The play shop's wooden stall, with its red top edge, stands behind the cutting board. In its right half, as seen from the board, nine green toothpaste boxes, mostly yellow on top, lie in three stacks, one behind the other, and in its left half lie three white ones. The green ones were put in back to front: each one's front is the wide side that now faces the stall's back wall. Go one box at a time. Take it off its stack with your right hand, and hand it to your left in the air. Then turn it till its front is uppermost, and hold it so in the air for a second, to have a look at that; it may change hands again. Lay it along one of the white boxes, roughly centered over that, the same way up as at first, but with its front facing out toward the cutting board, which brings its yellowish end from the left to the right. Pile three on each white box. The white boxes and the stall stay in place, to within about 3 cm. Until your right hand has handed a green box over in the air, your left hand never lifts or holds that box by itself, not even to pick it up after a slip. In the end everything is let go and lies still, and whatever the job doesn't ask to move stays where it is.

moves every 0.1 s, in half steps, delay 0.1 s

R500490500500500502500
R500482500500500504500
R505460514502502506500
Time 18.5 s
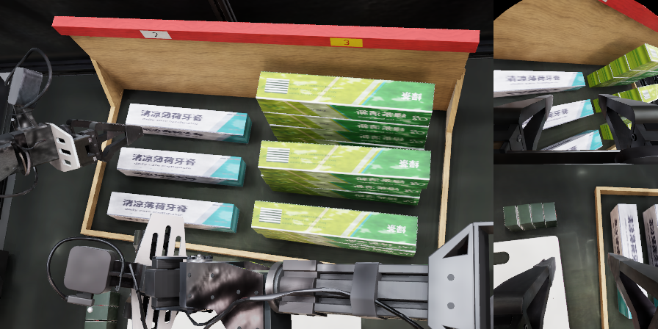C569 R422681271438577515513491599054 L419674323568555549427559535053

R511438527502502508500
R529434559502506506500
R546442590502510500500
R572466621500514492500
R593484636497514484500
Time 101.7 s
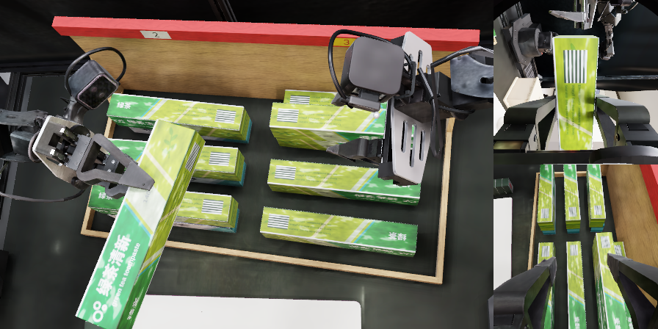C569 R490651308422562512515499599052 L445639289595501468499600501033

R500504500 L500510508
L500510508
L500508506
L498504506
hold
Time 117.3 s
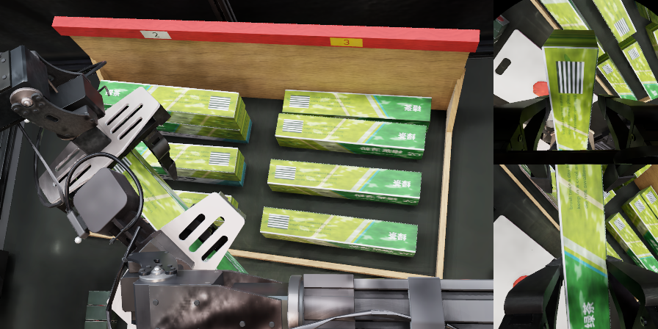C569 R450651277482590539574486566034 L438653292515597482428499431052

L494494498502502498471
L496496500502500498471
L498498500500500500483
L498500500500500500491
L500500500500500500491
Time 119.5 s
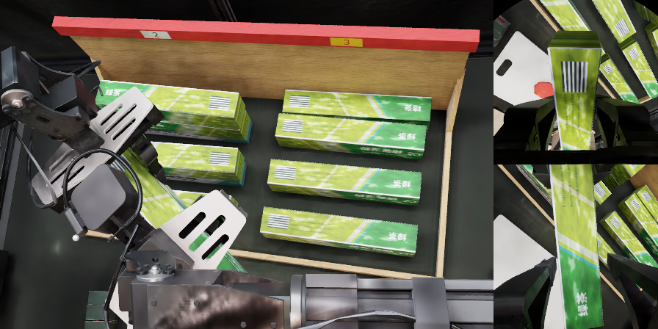C569 R452647277483590539574486565052 L437652291516597483427500431033

R533458514502490508500 L500498500500510500490
R546482534503484512500 L502498498500524498490
R554506549503480514500 L504496498502536498490
R563522561503476518500 L510494502507546488490
R567528563503474520500 L514494501511554479490
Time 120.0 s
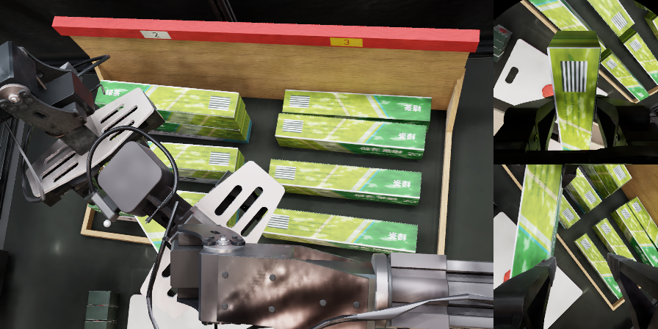C569 R461642282471588538567490574053 L436650291515597482417503445033

R571532565503470522500 L520490503514560463490
R573534567503468524500 L520484501516562451490
R571534567503468526500 L518476501513562433490
R569534565501468528500 L520472501508560422490
R563532559499470528500 L520470503498552414490
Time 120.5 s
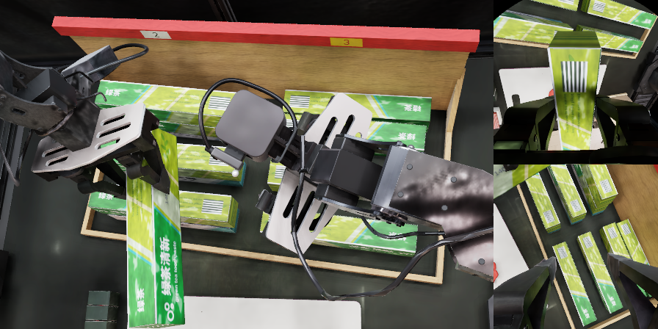C569 R477647296447579531544495590053 L440648291539590479408539495033

R557530553497474526500 L522472501490546412490
R544524544495478526500 L522472499482534411490
R536520538493480524500 L520470499474524413490
R521516525493482520500 L518470499470512419490
R513514517491486518500 L516474499468504425490
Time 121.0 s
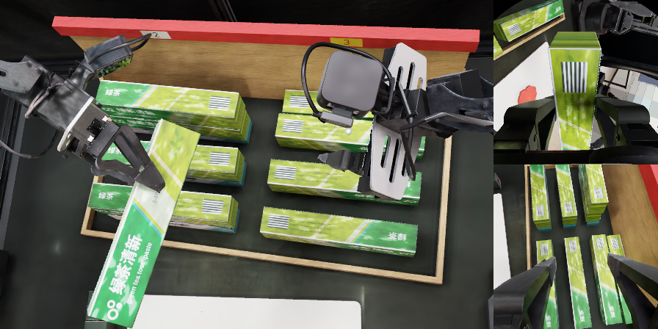C569 R490650307428567519522496597053 L444642291575548454455588518033

R502512508491490512500 L514490501469498439490
R498510504492494508500 L510500502472498449490
R496510502492498506500 L506502504478498465490
R496510504492500504500 L504506504483498477490
R496510506494502502500 L504508506487498489490
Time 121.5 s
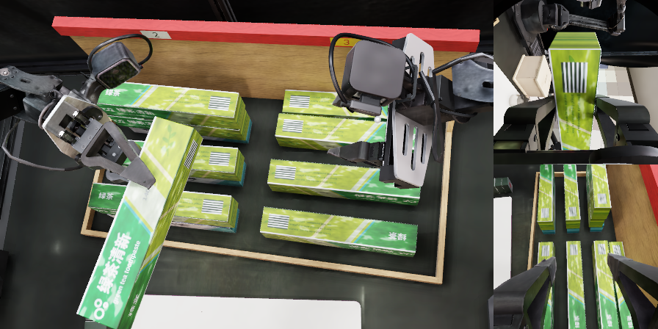C569 R491651308423562513515498599053 L445639290585507448495600505033

R496510506494502500500 L504508504490498494490
R496506504 L504510504494498498490
R498502502 L504510504
L504512504
L504512504
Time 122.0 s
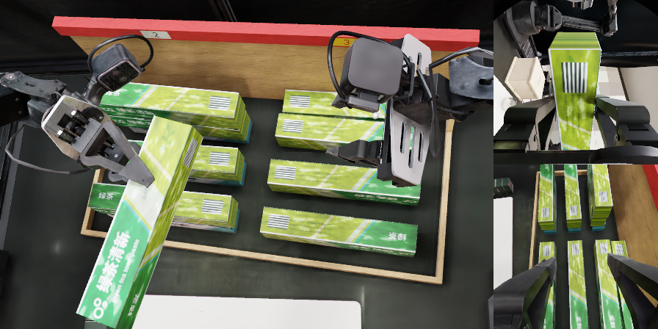C569 R490652308423562512515500599053 L445639290586502449499600502033

L502508502
hold
hold
hold
hold
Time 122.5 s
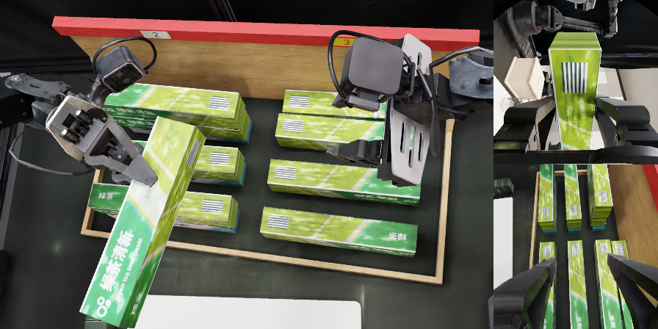C569 R490652308423562511515501599053 L445640290586501449499600501033

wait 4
L500500500502500506490
L500502500503500514490
L500502500509500530490
L500494502518500541490
R500502500 L500490502527504553490
R500504500 L500496498533508562490
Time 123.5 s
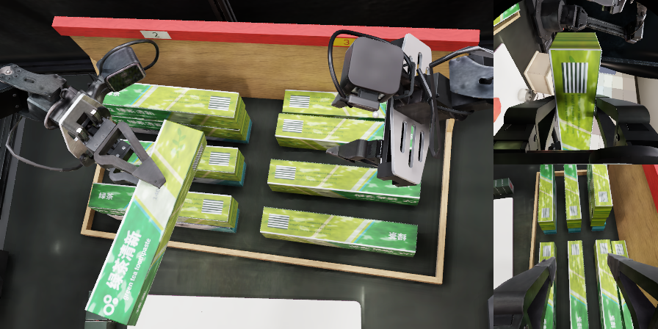C569 R490652308423562511515501599053 L445644291583522449476597503033

R504522490500500496500 L498508500542520572490
R505540480500498494500 L494516506546532576490
R508568462497498488500 L491538522552548580490
R507586448497496486500 L488552537556558579490
R511604439497496482500 L484556551561568569490
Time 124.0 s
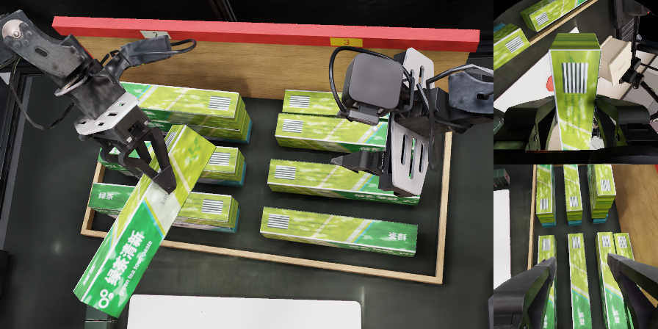C569 R492659306425565512517500599053 L443650293541576449432563538033

R513614435497496480500 L483556557563574561490
R515616435497496480500 L483556563560580545490
R515614437497494480500 L483554565558582533490
R515604443495496482500 L487550563545578516490
R515594447495496484500 L489546563534576504490
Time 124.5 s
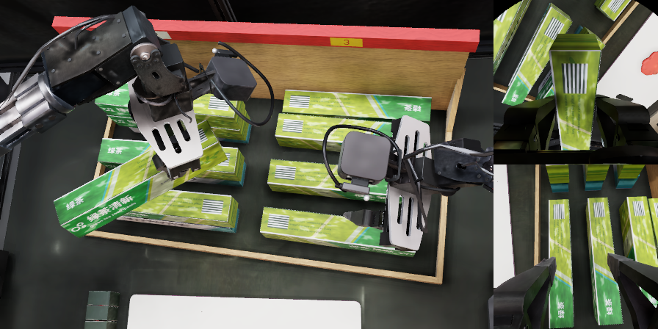C569 R494681294434574510515500599053 L438666305483596480460512591033

R512570457495498488500 L491542557522566499490
R510552467498498490500 L491540553514558497490
R509532478498498494500 L494526538510544496490
R507520484 L495516530510534496490
R507514486 L499504520510518494490
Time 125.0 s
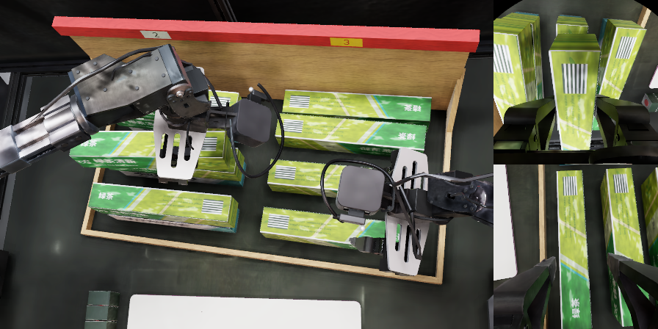C569 R495691289438578510516500599053 L436680314476597498508504600033

R507514486 L503498514510508492490
R507514486498496496500 L506492510508502492490
R507512488500496496500 L508490510508500492490
R506508490 L508492508508500494490
R504506492 L508498508508500494490
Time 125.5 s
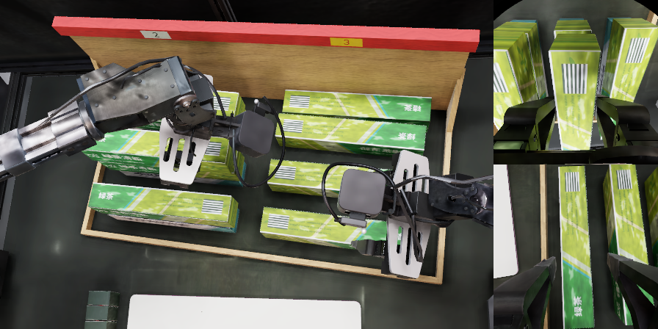C569 R495692288439579509515500599053 L436685315476597500514503599033

R502504496 L508500508508500494490
L506500506508500496490
L506498506506498496490
L506494506506500496490
L506494506506500496520
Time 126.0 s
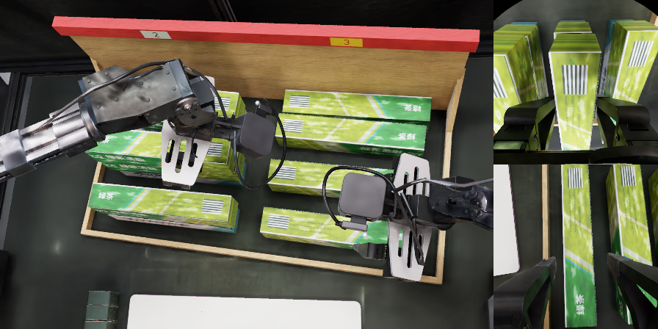C569 R496693288439579509515500599053 L437687315477597501514503599033

L506494506506498496520
L506492506506498496514
L504492506506498498500
L502492504
L502492502
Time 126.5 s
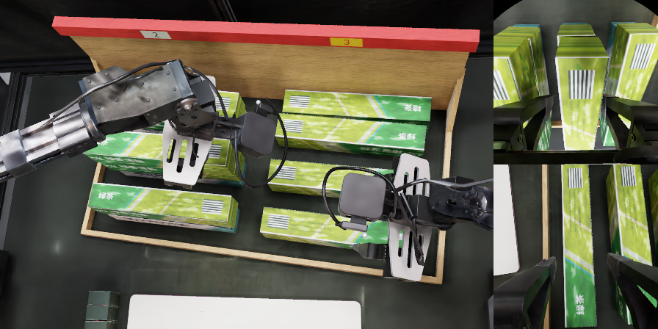C569 R496693288439579509514500599053 L437687316478598502514501599052

L502494500
L502492502
L500492500
L502492500
L502494500
L500494500
L502494500
L500496500
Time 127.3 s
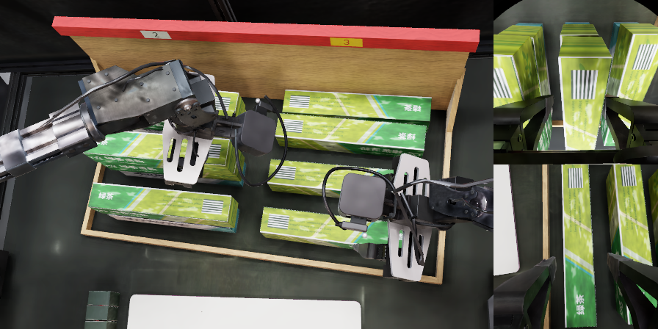C569 R496693288439579509514500599053 L437687316478598503513500599052

hold
hold
hold
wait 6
R500504500 L498490500
R500510498 L498482500
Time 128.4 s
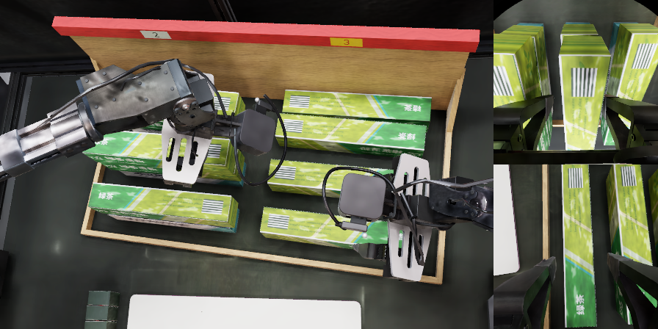C569 R496693288439579509514500599053 L437686317478598503513500599052

R502522498 L494462500
R502532496498504500500 L494446502
R502542496 L496438498502494498500
R504548494496506500500 L498440494502488498500
R504546496496506500500 L501452480502468498500
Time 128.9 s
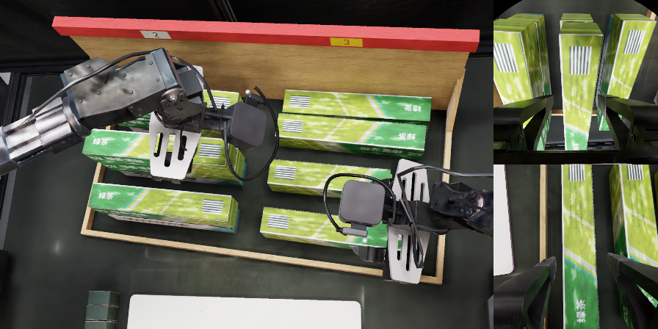C569 R496699287439579509514499599053 L435678316477597502511500599052

R504544498496506500500 L508464466500452498500
R502532498496506500500 L516462449500434496500
R502522498496506500500 L517458439500422498500
R502512496 L519448431500408498500
R504508494 L519440429500398496500
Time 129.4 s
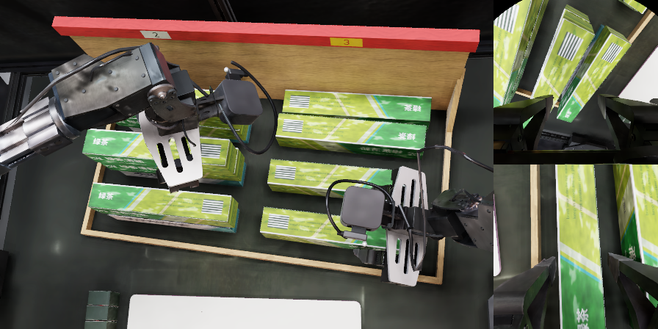C569 R496706288440579510516499599053 L436670306478597493461498592052

R502504494 L519430429500390496500
R502502494 L517424433500386496500
R504502496 L515426441498384498500
R502502496 L513428447498384496500
R502500496 L510436461496390498500
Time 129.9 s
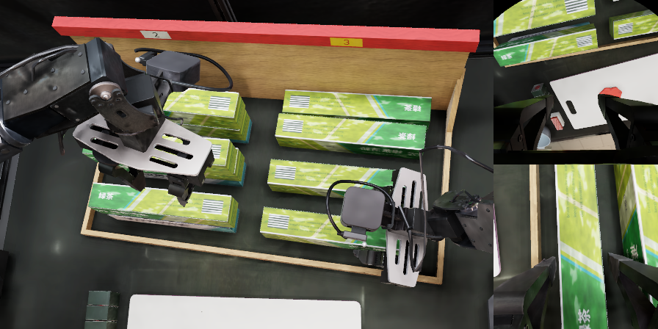C569 R496707288440579510517500599053 L440654291494598480403499524052

L507442476494396498500
R500498498498500500471 L503454488494408498500
R498498500498500502471 L504462496494418498500
R500498500500500502482 L504476500494436500500
R500498502500500500490 L502490500494448502500
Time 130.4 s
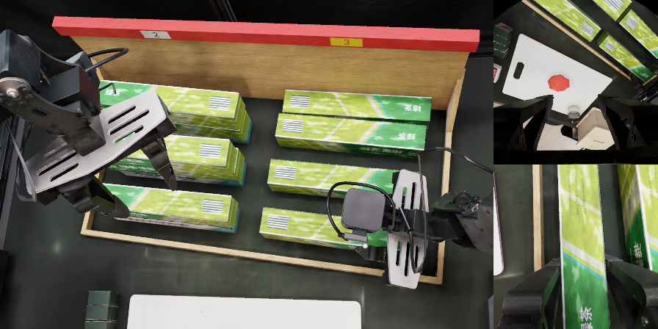C569 R496707287440579509516501599035 L441641287514597480414502449052

R500500504500500500491 L502502502496468502500
R498498504500500500491 L502510502498482502500
R498498504500502500491 L502514502498494502500
R498498504 L502512500
L502514500
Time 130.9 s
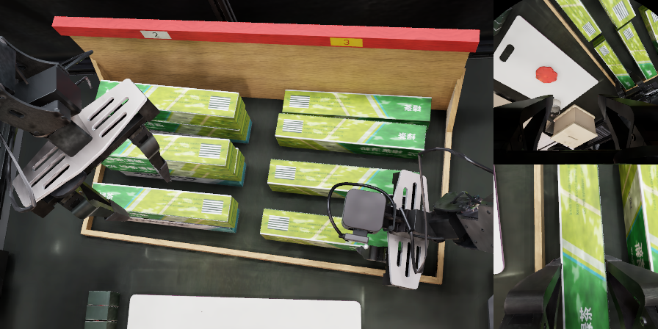C569 R496707286440579509515501599034 L441639287519597482426502433052

R498498504 L502514500
L504512500
L502510502
L504510502
L502510502
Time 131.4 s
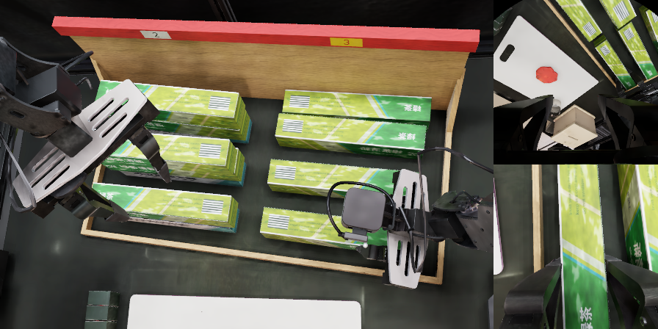C569 R496707287440580509516501599034 L441639287518597482426501433052

L502508500
L502506502
hold
hold
hold
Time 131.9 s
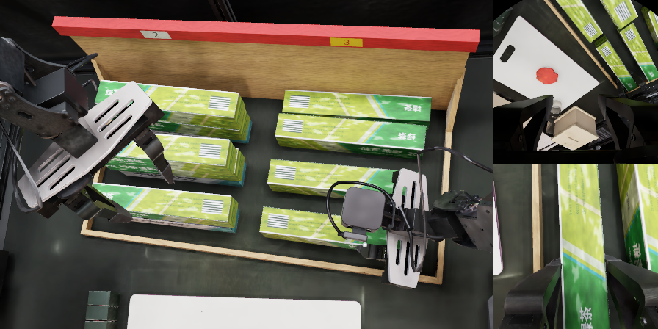C569 R496707287440579509516501599034 L441640287517597481426500433052

hold
R500484498
R500468498
R496442500
R498442502506496500490
R498424500506494500490
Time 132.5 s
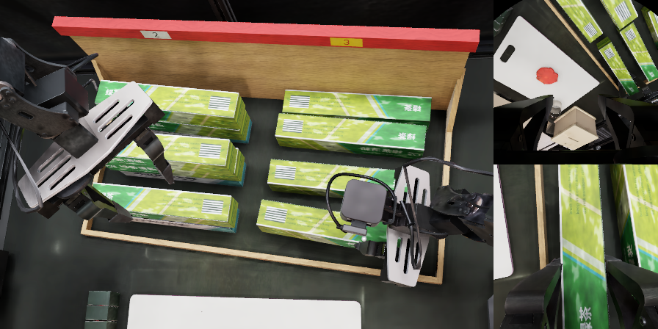C569 R496700287439579509520503598033 L441640287517597481426500433052

R498442498506492498490
R484416497508496498490
R484432497506500498490
R470394495508504500490
R448368495506514500490
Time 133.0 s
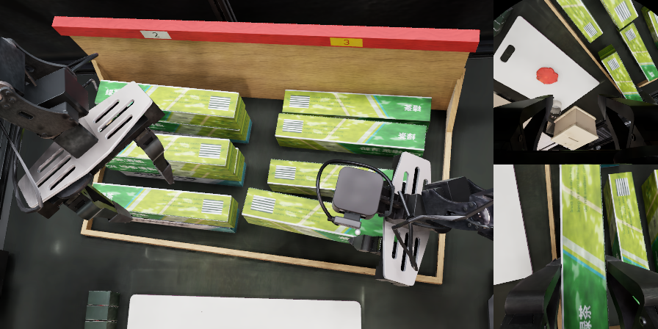C569 R494684286440579511522504598033 L441640287517597481426500433052

R424342492508522502490
R405356487512526501490
R395372487512530499490
R385414486512534499490
R383444486512536501490
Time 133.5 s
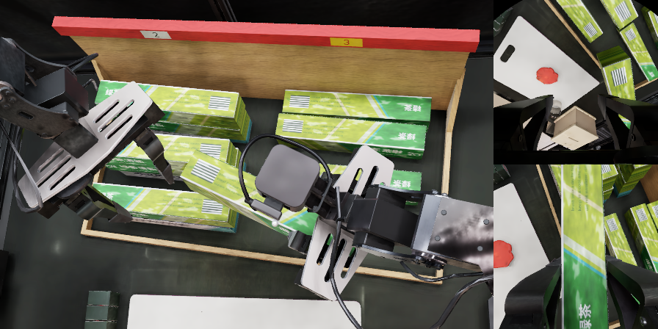C569 R478656283446580525546504589034 L441640287517597481426500433052

R385468486512534501490
R389478485510534504490
R405484489508528504490
R417484488508524504490
R439486491506516502490
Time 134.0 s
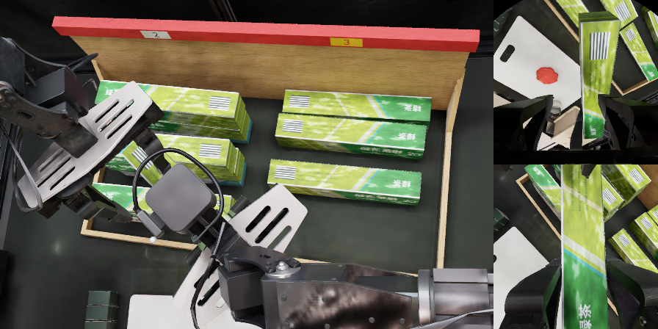C569 R456652280457580542570500571034 L441640287517597481426500433052

R456486492506510504490
R472486495504502504490
R482486495504498504490
R488486495504496504490
R490486494504496504490
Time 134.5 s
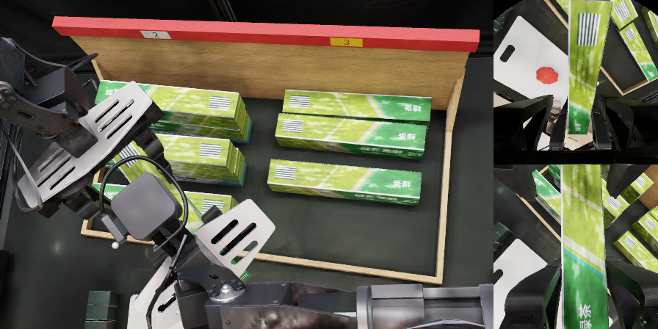C569 R450652279461579546575499566034 L441640287517597481426500433052

R490486494504496504490
R490486494502496504490
R492490494
R494494496
hold
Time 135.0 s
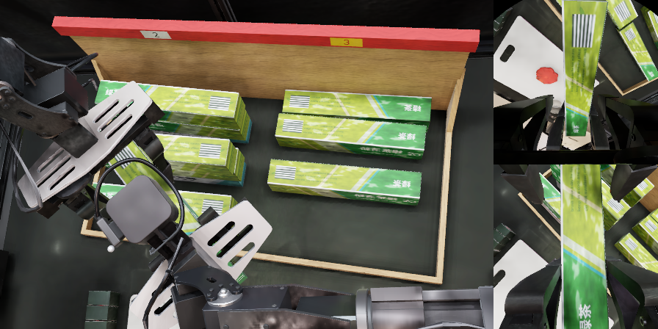C569 R449651278459579547575499566034 L441640287517597481426500433052

hold
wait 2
L498508504504500504500
L496512506506502506500
L491526514513504513500
L489536517519506519500
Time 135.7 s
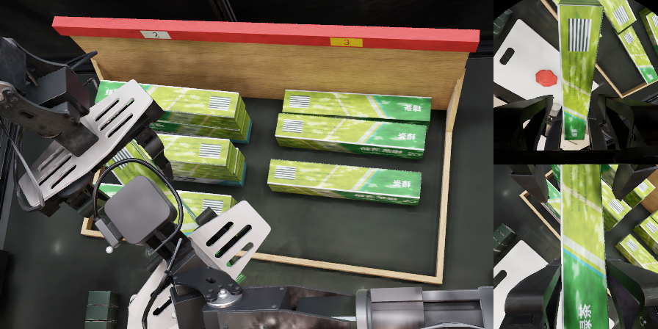C569 R449650278459578547575499567034 L441641288515597484426500433052

L485542519523506521500
L483544517523504521500
L485538515519502517500
L485534511513502515500
L488524507507502512500
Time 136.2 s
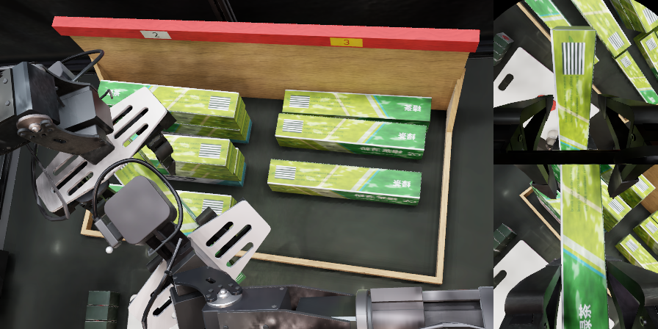C569 R449650278459578547574499567034 L438648292504600498425501434052

L492516502504502508500
L494514498
L494512496
L494512496
L494510498
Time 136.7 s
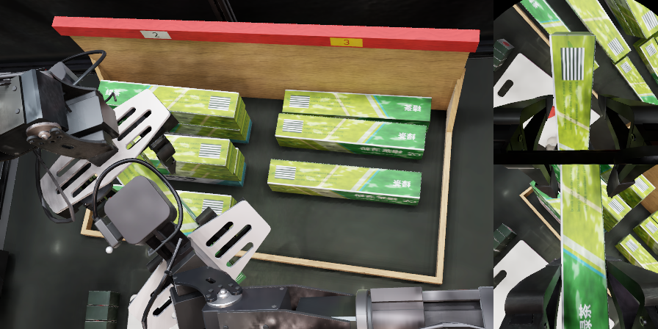C569 R449650278459578547574499567034 L438649293501600500424501434052

L496508498500500502471
L498504498500500502471
L500502498500500500483
L500500500500500500491
L500500500500500500491
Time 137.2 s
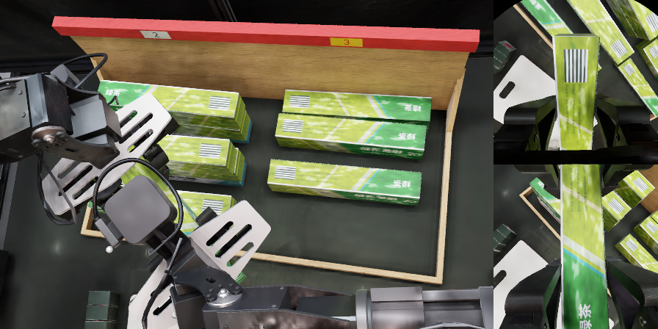C569 R449650278459578547575499567033 L437650293500600500424500435033

L500500500500500500491
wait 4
R500500500500500502521
R500500500500500500521
R500502500500500500515
hold
R504502502
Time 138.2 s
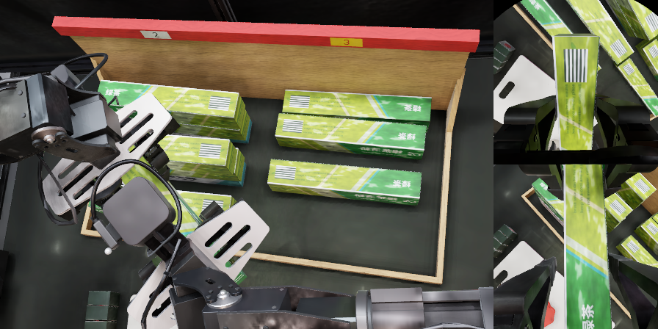C569 R449650278458578547574500567052 L437650293500600501424500435033

R504502502
R502502502
R506490500
R508478496
R516458493
R521442489
R532446498500494504500 L500500500500504500490
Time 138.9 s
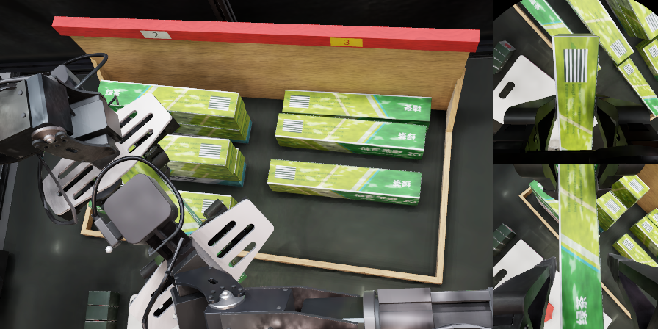C569 R451646278459578547575499566052 L437650293500600501424500435033

R539462512502490504500 L500500500500510500490
R550490532502484504500 L500498500500524498490
R556514547502482504500 L502498500502532498490
R565526559502480506500 L506492500507542486490
R569532563502476508500 L508488502511550475490
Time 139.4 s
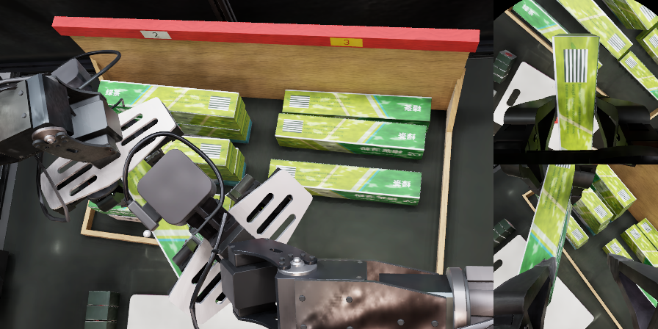C569 R461641282451576543566500575053 L437651293500600501415501448033

R573536563502472510500 L512472501516558455490
R575538566500470510500 L512462499517562443490
R573538565500470510500 L514456499512560425490
R571536563499472512500 L516456501506558418490
R565534557495474514500 L516456509498550408490
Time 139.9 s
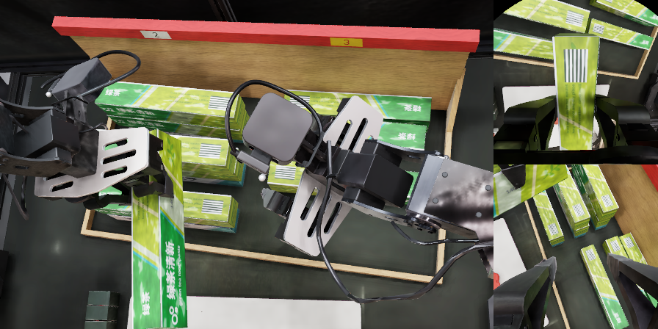C569 R477646296436570532543497590053 L440649291536593501407536497033

R557530551493476514500 L517456511489542404490
R546526542491478514500 L514460507482528411490
R525520523488490511500 L510464510483510437490
R521520519488490509500 L510464508479506441490
R508518508492490504500 L508466504484504455490
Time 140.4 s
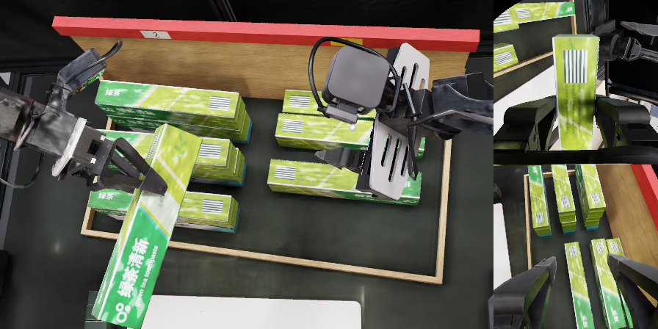C569 R488649306426564521525497597053 L443646290578558477445581518033

R513518513492492504500 L506468508479498447490
R508516510494490506500 L506470508475496437490
R506516508494490504500 L505474512475494437490
R502514506492494504500 L505480516473494445490
R498510502492498502500 L505488516478494461490
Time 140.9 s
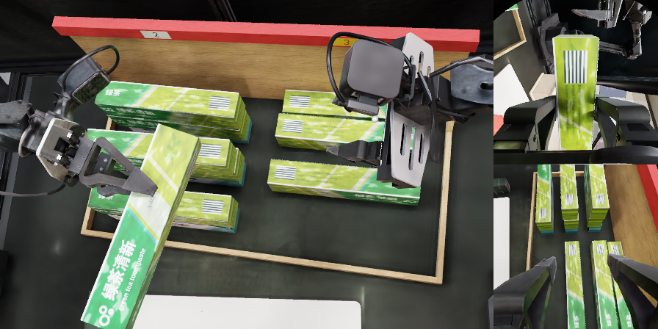C569 R491651308423563514515497599053 L444641289593518468484598509033

R498508502494500502500 L503492514483494473490
R498506504494502502500 L503494512489496487490
R498506504494502502500 L501496512494496492490
R498506504 L501498512
R498504502 L500498510
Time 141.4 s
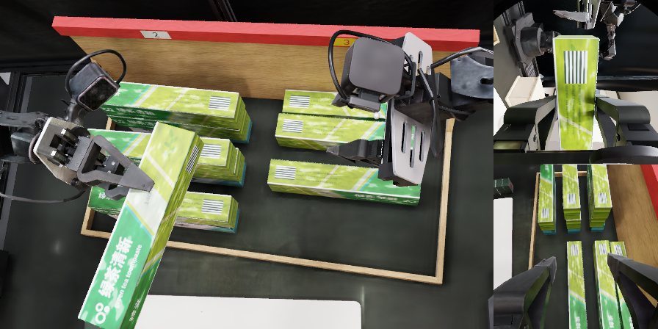C569 R491652308423562512515500599053 L445640289595502469498600501033

L500498510
L500498510
L500498510
L500500504
hold
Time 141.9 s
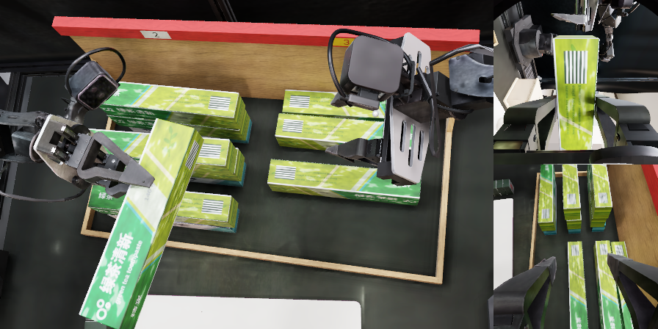C569 R490652308422562511515501599053 L445640290595501470499600500033

hold
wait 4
L500500502502504506490
L498500500504510510490
L496500504509520520490
L496494506515528527490
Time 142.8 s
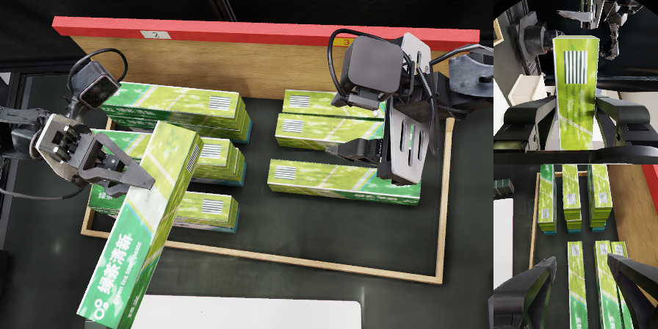C569 R490652308422562511515501599053 L444641290594506466494600500033

R502504500 L492504510524540537490
R502506500 L488516511532550544490
R506522500500500496500 L485532513542558550490
R508536498500500494500 L483542515551564554490
R512560495498500490500 L483552517561568551490
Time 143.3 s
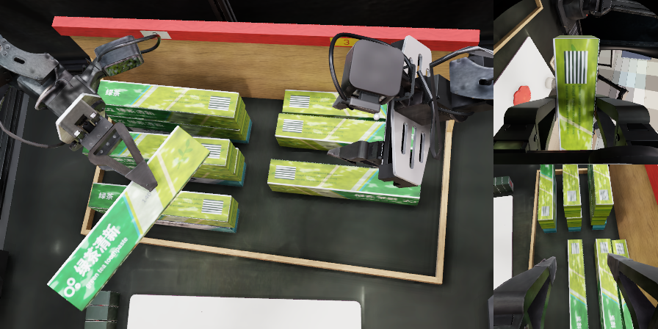C569 R491654308423563511515500599053 L441646292569543442466590526033

R516578493497500486500 L485556513568572547490
R520596493497502484500 L487560511574572540490
R520604493497500482500 L488560511578572532490
R520604491497500482500 L491558514577568522490
R517602489497500484500 L495554514575564514490
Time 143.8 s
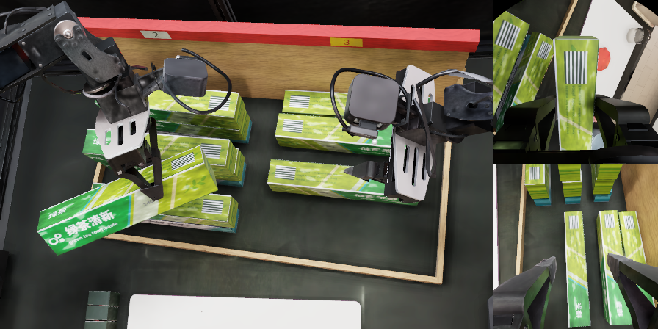C569 R495674308431572510516501599053 L436662295515587452472550582033

R515590487497498486500 L499546516568554505490
R513580489497498486500 L503538514562548499490
R508558490498498490500 L501532512550538496490
R504540490498498494500 L502520508540530492490
R502520492 L504508506525518489490
